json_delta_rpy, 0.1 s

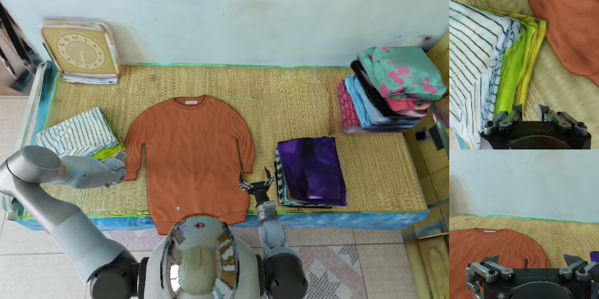R 417 -206 166, 95 16 -27, 17 -99 2, 103. L 466 460 49, 35 45 -82, -49 -66 -57, 26. Camera 0 -9 1318, 40 -7 -91, -3 -100 6

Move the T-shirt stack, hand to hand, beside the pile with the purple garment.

{"left": {"position": {"x": 1.6, "y": 0.7, "z": -1.3}, "rotation": {"roll": 0.4, "pitch": 0.0, "yaw": 0.1}}}
